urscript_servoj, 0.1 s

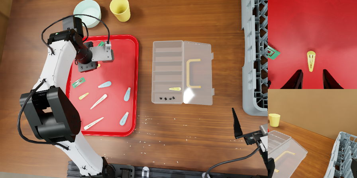R joints -2 2 2 0 -21 -13, 237 -194 206, 94 34 -2, 34 -92 22, 94. L joints 12 123 94 -58 -1 88, 410 331 55, 5 2 -100, -97 -23 -5, 26. Camera 149 3 869, 19 19 -96, 5 -98 -18
servoj([-0.0382, 0.0389, 0.0317, 0.0056, -0.3695, -0.2332]) # right
rq_move(0) # right
servoj([0.2163, 2.1397, 1.6343, -1.0103, -0.0169, 1.5334]) # left
rq_move(183) # left

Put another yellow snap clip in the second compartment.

servoj([0.2419, 2.1580, 1.6460, -0.9948, -0.0108, 1.5751]) # left
rq_move(181) # left
